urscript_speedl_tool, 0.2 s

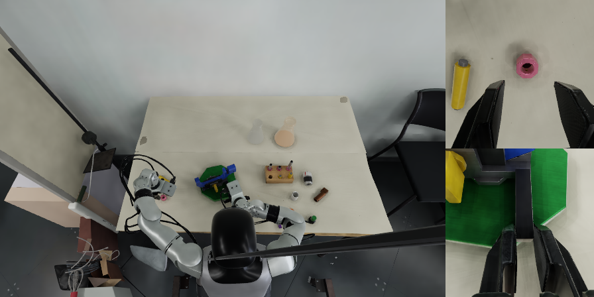R 11 1020 406, -29 66 69, 92 0 39, 14. L -300 994 393, 1 100 -4, -28 -4 -96, 42. Camera 1053, -2 85 53, 100 3 0

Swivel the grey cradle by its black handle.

speedl(in_tool([0.012, 0.034, 0.015, 0.37, 0.03, -0.32]), a=5) # right
rq_move(255) # right
speedl(in_tool([0.000, 0.000, 0.000, 0.00, 0.00, 0.00]), a=5) # left
rq_move(122) # left
